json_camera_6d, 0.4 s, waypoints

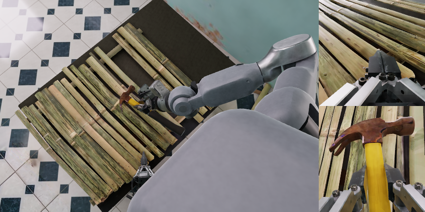R -95 -5 1073, -58 4 81, 53 -73 42, 25. L -67 201 1077, -8 -85 52, 100 -8 2, 2. Camera 1127, 0 -28 -96
{"right": {"position": [-0.095, -0.005, 1.073], "rotation": [-0.614, -0.678, -0.404, 0.533, -0.734, 0.422], "gripper": 0.025}, "left": {"position": [-0.067, 0.201, 1.077], "rotation": [-0.020, -0.524, -0.851, 0.997, -0.078, 0.024], "gripper": 0.002}}

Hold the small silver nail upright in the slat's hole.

{"right": {"position": [-0.123, -0.028, 1.098], "rotation": [-0.624, -0.609, -0.489, 0.580, -0.781, 0.233], "gripper": 0.000}, "left": {"position": [-0.065, 0.202, 1.077], "rotation": [-0.021, -0.524, -0.851, 0.997, -0.079, 0.025], "gripper": 0.000}}
